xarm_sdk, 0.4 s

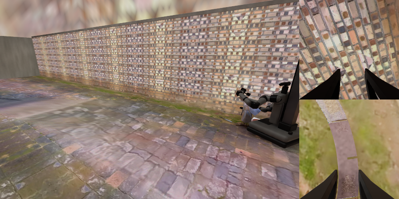R 616 -151 72, 54 8 -84, 26 -96 8, 29. L 450 160 566, 42 -89 -16, 20 27 -94, 35. Base. Camera -1045 2277 1124, 89 -35 -30, -37 -93 0
right.set_servo_cartesian([616.1, -150.6, 71.7, 174.5, -32.5, 18.4])
right.set_gripper_position(274)
left.set_servo_cartesian([450.5, 160.2, 566.1, -99.8, 17.1, -157.8])
left.set_gripper_position(331)
base.move(0.0, 0.0, 0.0)

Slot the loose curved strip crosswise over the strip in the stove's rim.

right.set_servo_cartesian([599.9, -150.8, 119.6, 175.1, -35.2, 27.1])
right.set_gripper_position(0)
left.set_servo_cartesian([449.3, 156.5, 563.2, -99.6, 17.1, -157.1])
left.set_gripper_position(342)
base.move(0.1, 0.0, 0.0)
